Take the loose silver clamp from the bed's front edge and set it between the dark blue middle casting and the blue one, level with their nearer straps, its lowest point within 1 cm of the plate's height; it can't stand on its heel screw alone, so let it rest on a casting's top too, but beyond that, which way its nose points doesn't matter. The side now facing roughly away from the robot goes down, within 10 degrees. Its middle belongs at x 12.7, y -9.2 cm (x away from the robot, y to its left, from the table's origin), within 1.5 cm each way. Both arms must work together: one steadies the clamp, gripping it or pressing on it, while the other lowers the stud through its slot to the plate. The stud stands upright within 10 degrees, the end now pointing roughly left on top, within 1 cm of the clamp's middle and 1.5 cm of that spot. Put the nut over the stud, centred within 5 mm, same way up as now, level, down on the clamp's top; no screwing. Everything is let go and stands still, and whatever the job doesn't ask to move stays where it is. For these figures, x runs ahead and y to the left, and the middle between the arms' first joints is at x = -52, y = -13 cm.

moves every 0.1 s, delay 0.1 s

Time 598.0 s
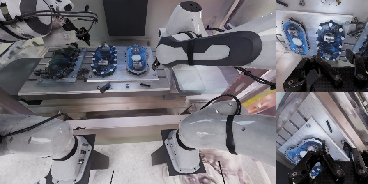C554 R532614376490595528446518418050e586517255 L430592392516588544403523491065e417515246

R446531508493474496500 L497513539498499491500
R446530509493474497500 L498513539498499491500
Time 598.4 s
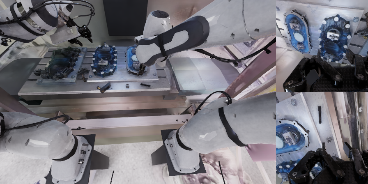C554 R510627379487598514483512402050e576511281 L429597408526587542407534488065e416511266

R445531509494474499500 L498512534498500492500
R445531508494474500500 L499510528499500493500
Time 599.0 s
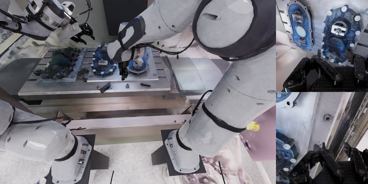C554 R477647383485599493541500409050e550519309 L427603424536585539412544486065e418512286

R447530508496474504500 L500502505
R454525507496478504500
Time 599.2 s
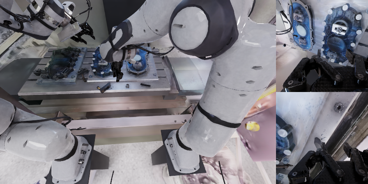C554 R466653384484598488558499419050e542525317 L427604425537585539412545486065e419512288

R461522507497482504500
R476513504498488502500
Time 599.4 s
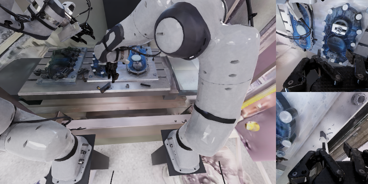C554 R457659386484597483570499429050e537532323 L427604425537584539412545486065e419512288

R485507502499493501500
R493503501500496501500
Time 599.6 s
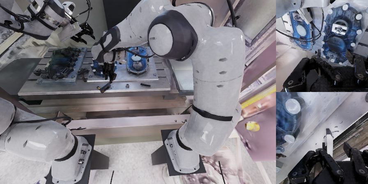C554 R452661386484597481575499434050e534536326 L427604425537584539412545486065e419512288

R495502501500497501500
R498502501
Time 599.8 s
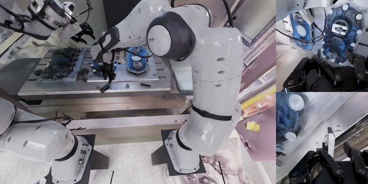C554 R451662386484597480577500436050e533537327 L427604425537584539412545486065e419512289

hold
hold
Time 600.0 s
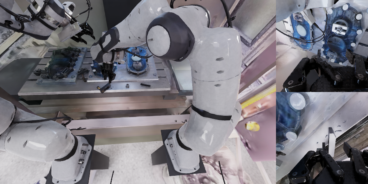C554 R450662387484597480577500437050e533537327 L427604425537584539412545486065e419512289

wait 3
R497512498
R495521495
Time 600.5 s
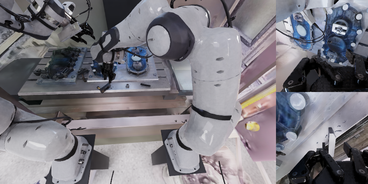C554 R450662386484597480578500437050e533537328 L427604425537584539412545486065e419512289

R495521497
R496514498
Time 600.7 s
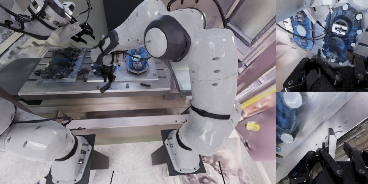C554 R449667385484597480578500437050e532539329 L427604425537584539412545486065e419512289

R497509499
R497512497
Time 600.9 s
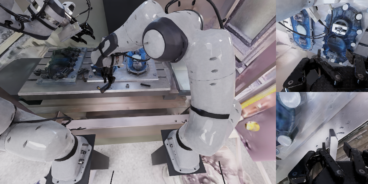C554 R449669385484597480578500437050e531541329 L427604425537584539412545486065e419512289

R497513498
R497509499
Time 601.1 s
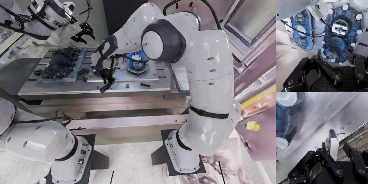C554 R448672384484597480578500437050e530542330 L427604425537584539412545486065e419512289

R498506499
R498507499500499500500
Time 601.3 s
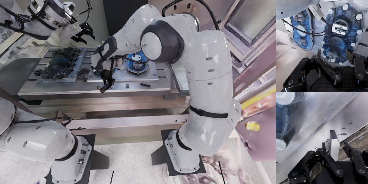C554 R448674384484597480578500437050e530543330 L427604425537584539412545486065e419512289

R498508499
R498506500
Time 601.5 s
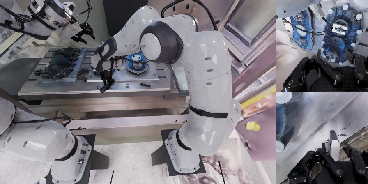C554 R448675383484597479578500438050e529543331 L427604425537584539412545486065e419512289

R499504501501500500460
R499501500501500500460
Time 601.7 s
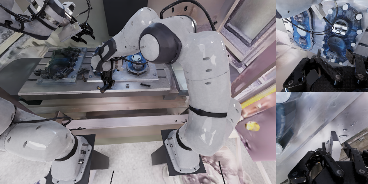C554 R448676384484597479578499438049e529544331 L427604425537584539412545486065e419512289

R499501500500500500460
R500501500500500500461
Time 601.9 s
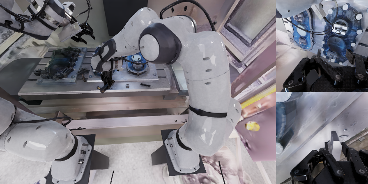C554 R447676383484597480578500438034e529544331 L427604425537584539412545486065e419512289

R500501500500500500470
R500500500500500500479
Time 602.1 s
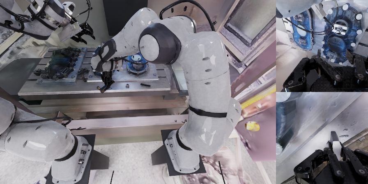C554 R447677383484597479578500438021e529544331 L427604425537584539412545486065e419512289

R500500500500500500479
R500490500500500500479 L502502499499500498500
R500480500 L504504497499500496500
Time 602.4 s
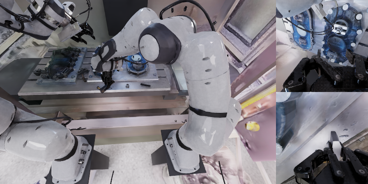C554 R447677383484597479578500438021e529544331 L427604425537584539412546486065e419512289

R504465500496508501490 L508508496499499494500
R508458500493516502490 L510510495498499493500
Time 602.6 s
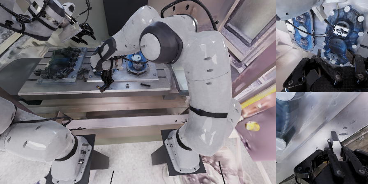C554 R447672384484596479577499436021e530542330 L428605425540583538414549485065e419512289

R512460500490522503490 L514514492497499491500
R511463499488525504490 L516515492497499489500
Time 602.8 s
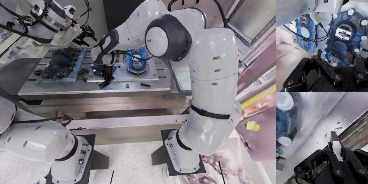C554 R449664384479595476567496426021e534538329 L431608423545582537417553483065e419513290

R511468502487526504490 L519519490497499487500
R513469508488527504490 L521521489497498485500
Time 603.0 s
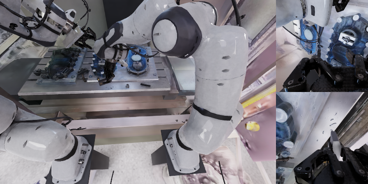C554 R451657384472592472552490415021e538534328 L435611421551578535422560481065e420513291

R516473514488527504490 L521522488496498485500
R516475516488526505490 L521521488496498485500
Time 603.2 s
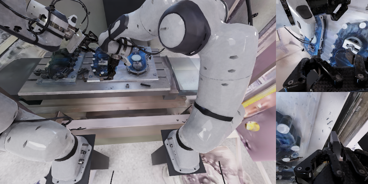C554 R455652387464589471534484407021e542531327 L439615419559573533429567478065e420513293

R519478523488526504490 L520520489496499485500
R521480528488526504490 L519519490497499486500
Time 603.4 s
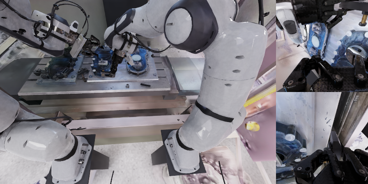C554 R458648391456585471516476404021e546529327 L444620416567568532437574474065e421514296

R520482529488526504490 L515517491497498489500
R519484528488526505490 L514513492498498490500
